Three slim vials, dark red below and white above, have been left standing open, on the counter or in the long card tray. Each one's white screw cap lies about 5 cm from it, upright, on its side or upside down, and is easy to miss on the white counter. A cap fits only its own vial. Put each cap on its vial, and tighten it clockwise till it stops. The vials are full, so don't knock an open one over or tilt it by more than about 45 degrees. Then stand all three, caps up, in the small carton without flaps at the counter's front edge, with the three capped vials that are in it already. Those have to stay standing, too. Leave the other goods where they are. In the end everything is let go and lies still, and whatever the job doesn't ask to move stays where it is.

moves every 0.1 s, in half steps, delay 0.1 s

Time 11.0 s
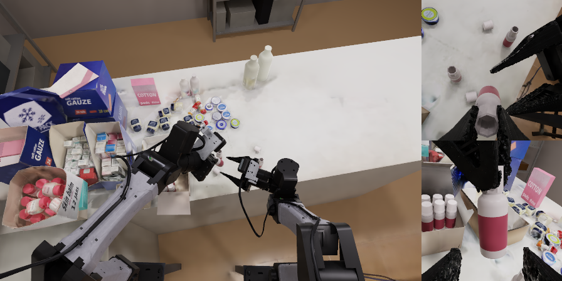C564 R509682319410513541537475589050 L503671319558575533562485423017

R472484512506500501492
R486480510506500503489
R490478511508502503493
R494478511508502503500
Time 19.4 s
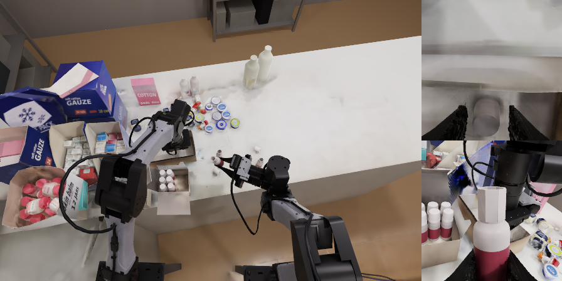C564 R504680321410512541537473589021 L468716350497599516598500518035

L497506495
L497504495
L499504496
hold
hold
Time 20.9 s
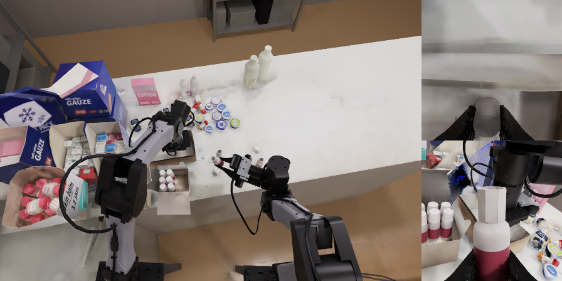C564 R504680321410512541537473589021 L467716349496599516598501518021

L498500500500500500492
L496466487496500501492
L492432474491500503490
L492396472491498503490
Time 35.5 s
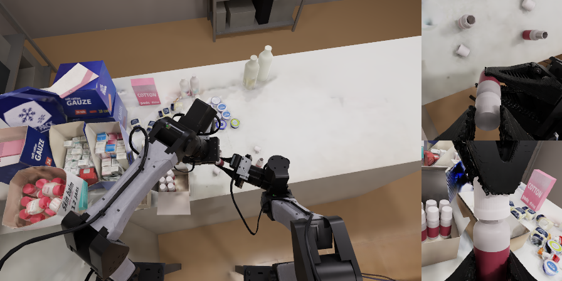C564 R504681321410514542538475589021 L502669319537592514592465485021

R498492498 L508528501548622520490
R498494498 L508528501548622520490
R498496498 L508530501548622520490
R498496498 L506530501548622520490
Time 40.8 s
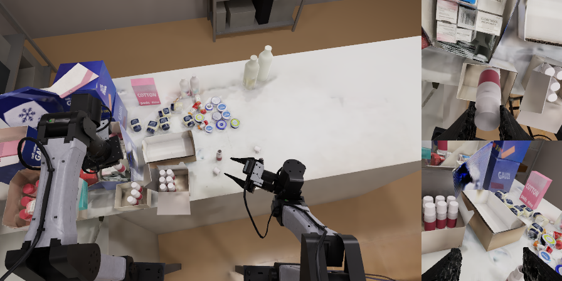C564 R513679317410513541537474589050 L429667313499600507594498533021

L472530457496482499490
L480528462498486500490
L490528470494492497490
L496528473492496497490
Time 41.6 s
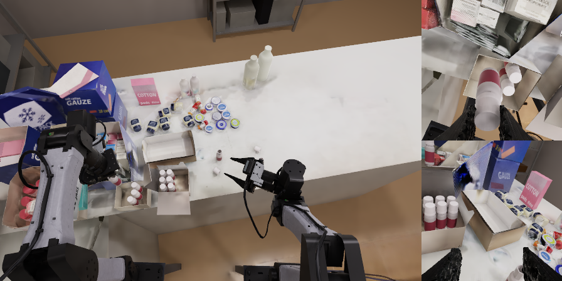C564 R513679317410513541537474589050 L424677308500600502590499544021

L499500478494498499490
L501498480
L503496482
L502496484
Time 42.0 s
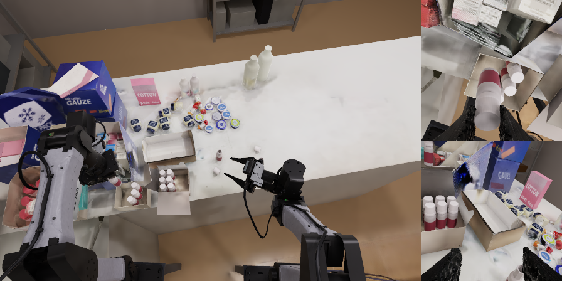C564 R513679317410513541537474589050 L423677307500600501590499544021

L502494486
L502494488
L501496492
L501498496
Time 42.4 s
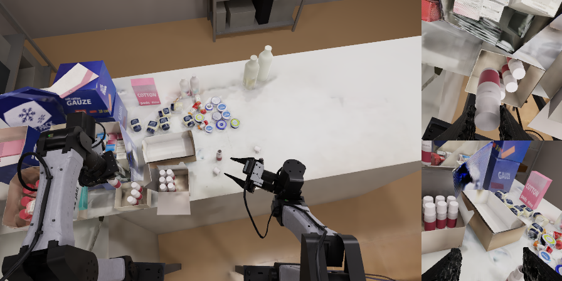C564 R513679317410513541537474589050 L424677306500600500590500544021

hold
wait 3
L499504506506500503490
L500508510509502505490
L500510514513502508490
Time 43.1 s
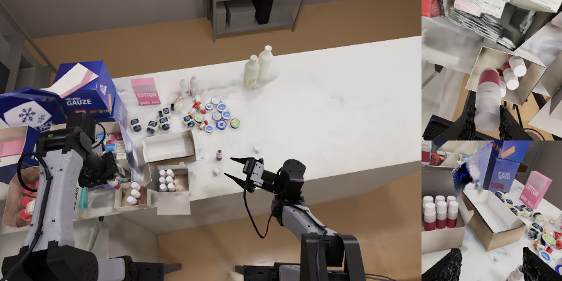C564 R513679317410513541537474589050 L424677305500600499589500545021

L499514518511502506490
L497518520509502505490
L498520516505502505490
L500520514505502505490
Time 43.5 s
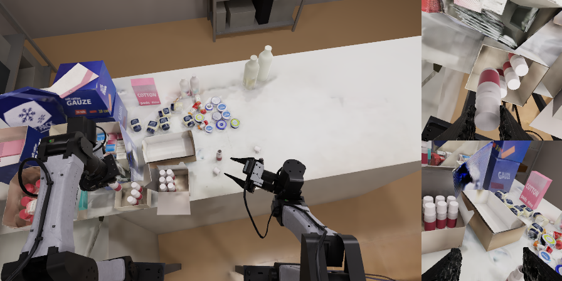C564 R513679317410513541537474589050 L424679304500600500589500545021

L500516514505502505490
L500514512505504505490
L498510514505504505490
L498506516505504505490
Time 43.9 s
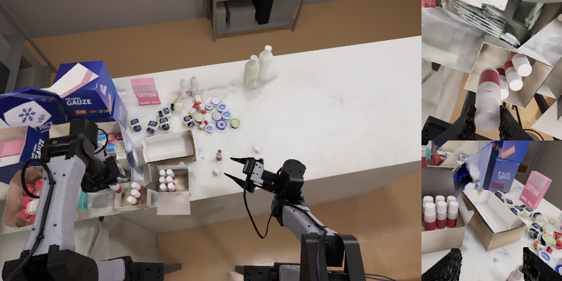C564 R513679317410513541537474589050 L424681303500600499589500546021

L497504518507504505490
L497504518507504505490
L497504518507504505490
L497504518507504505490
L500510516505504505490
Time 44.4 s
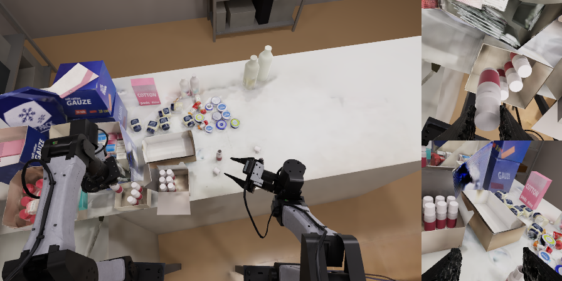C564 R513679317410512541537474589050 L424681303500600500589500546021

L498514514506502503490
L498518512
L496514510
L496514510
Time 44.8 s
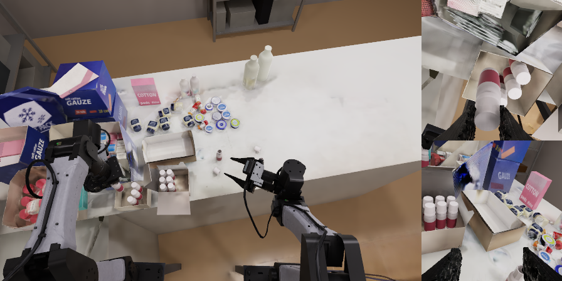C564 R513679317410512541537473589050 L424683305499600502589500545021

L497516508
L497516506
L497516504
L495518505
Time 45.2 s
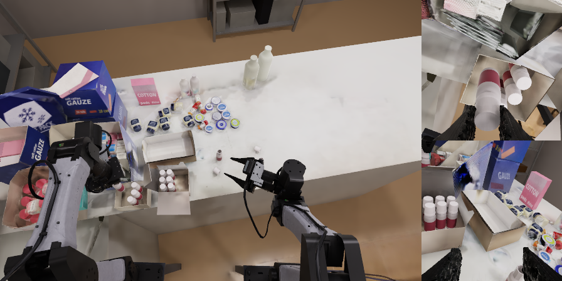C564 R513679317410512541537473589050 L424685305499600502589500545021

L495518503
L495518503
L493518505
L491518505
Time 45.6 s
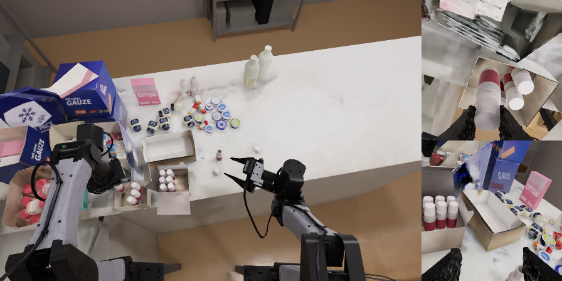C564 R513679317410512541537473589050 L424688305499600502590500545021

L493514505502502502490
L493516505
L491518503498502500490
L491520503
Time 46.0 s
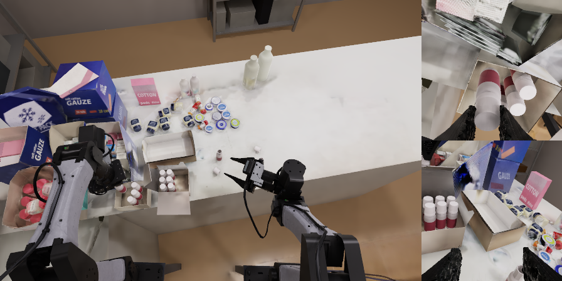C564 R513679317410512541537473589050 L424690305499600502590500545021

L491518503
L492524501
L492526501
L492528501494502499490
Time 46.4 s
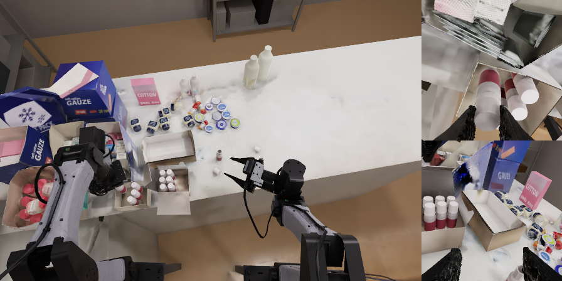C564 R513679317410512541537473589050 L424692305499600503589500545021

L491524503
L491526503
L492532501
L492530501
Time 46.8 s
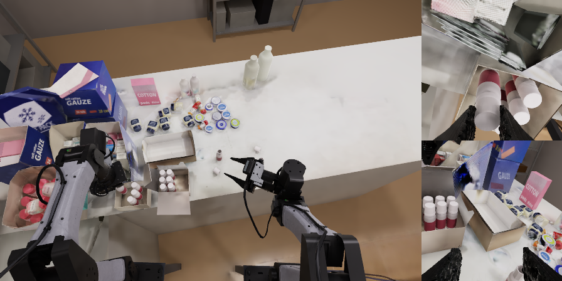C564 R513679317410512541537473589050 L424693305499600503589500545021

L492530501496502499490
L491530503
L494528501
L493526503
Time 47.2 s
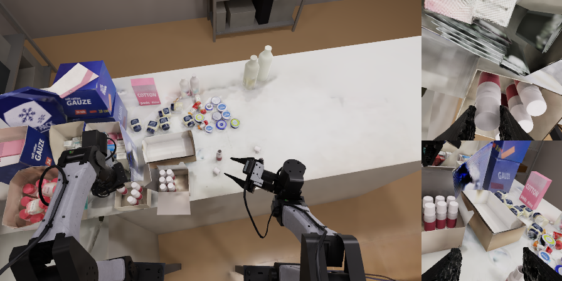C564 R513679317410512541537473589050 L424696305499600503589500545021

L491528503498502500490
L493526503
L494528501
L493528503
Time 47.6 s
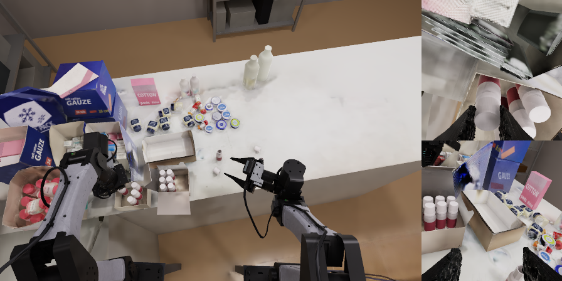C564 R513679317410512541537473589050 L424698305499600503589500545021

L494526501
L494522499
L494522497
L495522495494502499490
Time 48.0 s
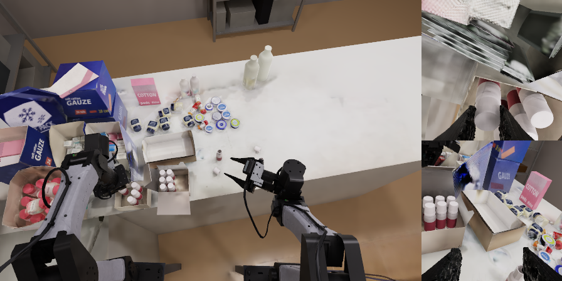C564 R513679317410512541537473589050 L424700305498600504589500545021

L494518497494502499490
L494514499
L494514499
L492514499
L494514499
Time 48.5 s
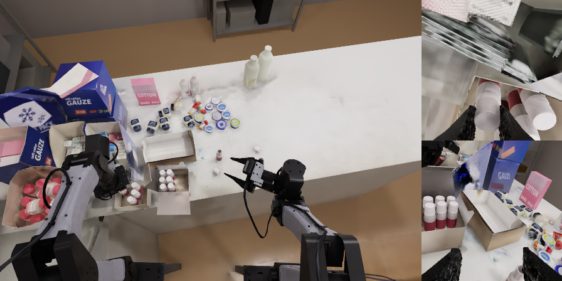C564 R513679317410512541537473589050 L424700304499600503589500545021

L494512499
L496508499
hold
hold
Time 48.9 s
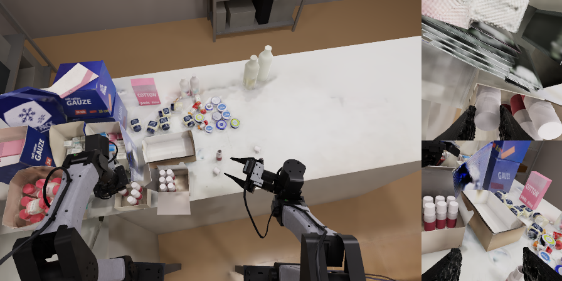C564 R513679317410512541537473589050 L423702305499600502590500544021

hold
hold
R514506502500502502500 L500500500500500500514
R528512500498506502500 L500500500500500500506
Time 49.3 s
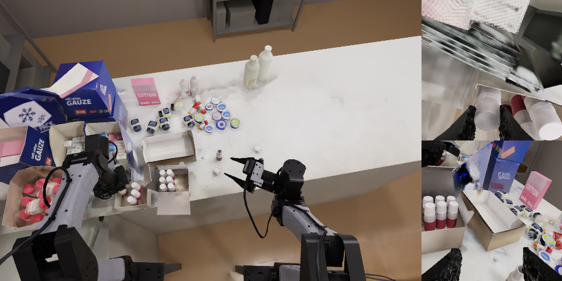C564 R513679317410512542537473589050 L423702305499600502590500544022

R538512504498510502500 L506466487496500499500
R536510506496508501500 L510434473492500497500
R522506503 L515408480497504493500
R512504502498502502500 L522394489504508490500
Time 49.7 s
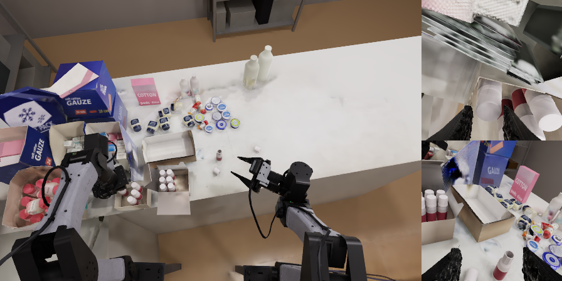C564 R519680318413512548544473586050 L423699304499600500590501544027

R504504499 L535382524524522488511
R502504498 L547376552541534482511
R502504498 L577370591562558479524
R500504498 L605368618576580477519
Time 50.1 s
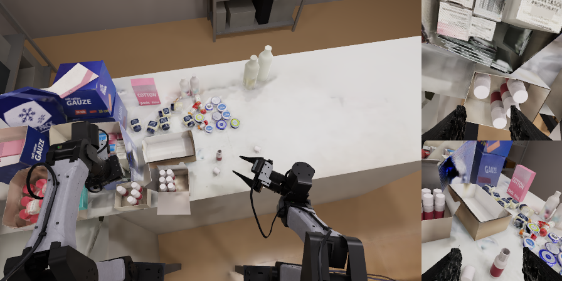C564 R520680319414512549544473585050 L424684310501599513593494535041

R501504496 L638406627576594477509
R501504496 L654440629576600477500
R499504496 L670462617574600479500
R498504498 L677478608574600481500
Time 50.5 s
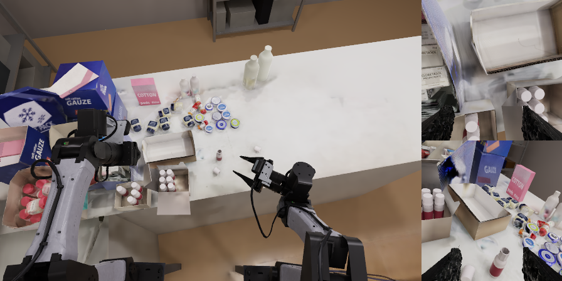C564 R520680319414512549545473585050 L441674326520591538598483490055

R498504498 L685496587568594482500
R498506498 L687500574568590482500
R500506500 L684506553562584481500
R500506500 L680510538558580481500
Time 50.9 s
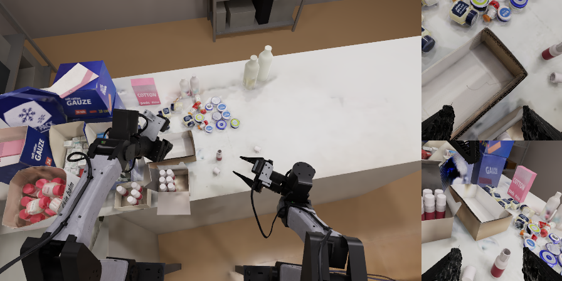C564 R520680318413512548544473586050 L466680337543579544582487444055

L665514521550570479500
L650516509544564480500
L628516500535552483500
L610516495528544486500
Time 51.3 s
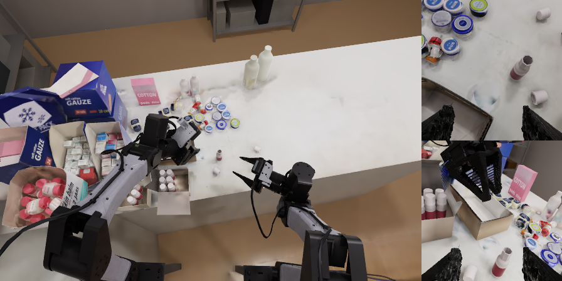C564 R520680318413512548544474586050 L487689339559570540559495420055

L587518489520534489500
L569520484512528490500
L549512485505520491500
L534506487501516492500
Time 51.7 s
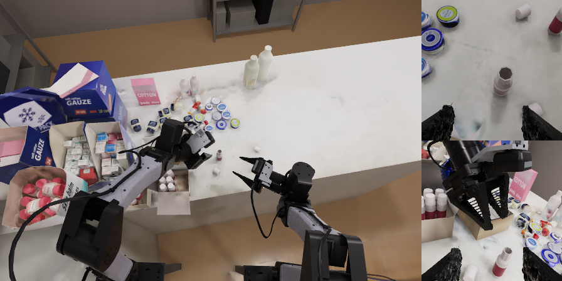C564 R520680318413512548544474586050 L497696338564568535548500412055

L530496490504512490500
L528490492504512490500
L528488492504510488500
L528486492504510488500
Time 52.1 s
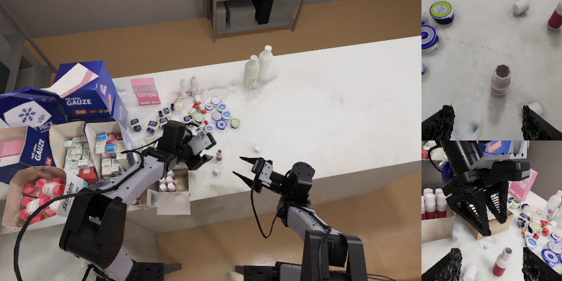C564 R520680318413512548544474586050 L497698337564569534547500412055

L528486490502510488500
L528486490502510490500
L524488492502510490500
L517490495501506492500
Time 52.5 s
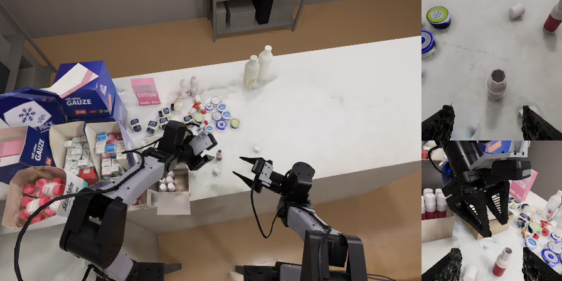C564 R520680318413512548544474586050 L499697337566567533545500411055

L509494497
L504498499
hold
hold
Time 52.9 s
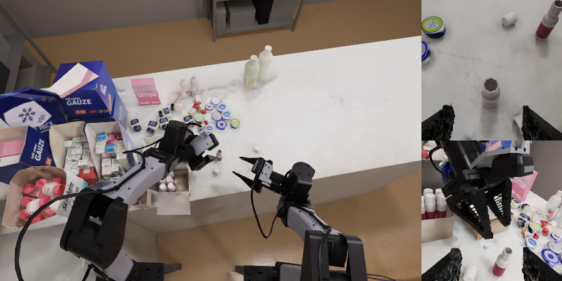C564 R520680318413512548544474586050 L501696336569565532543499410055

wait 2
L514506516502496502500
L527510533504492501500
L535514536504494501500
L534506540506492499500
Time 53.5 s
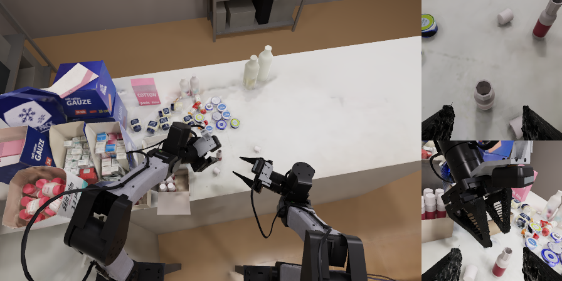C564 R520680318413512548544474586050 L503699336569565530542498409055

L529502537508494499500
L524506530508494501500
L514502526506494503500
L508494528508494503500
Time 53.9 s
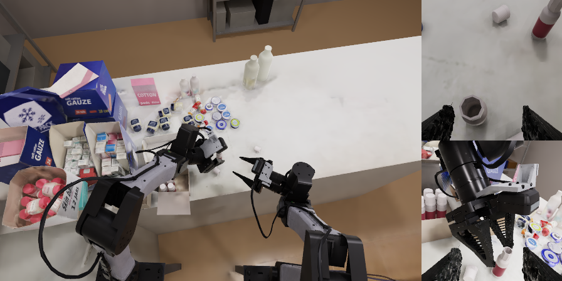C564 R520680318413512548544474586050 L508704336570566528540496409055

L503482531508492501500
L501478533510492502500
L501480531510492502500
L500482528508492501500
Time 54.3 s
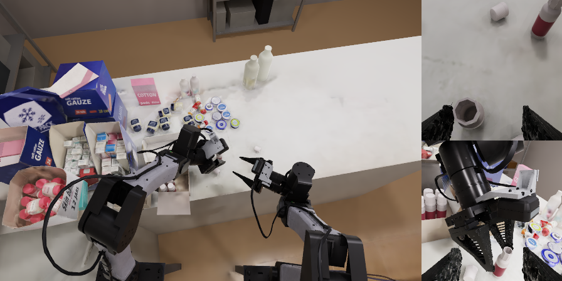C564 R520680318413512548544474586050 L509705336570566528540496409055

L500484524506494501500
L500492516
L499498508
L496504499
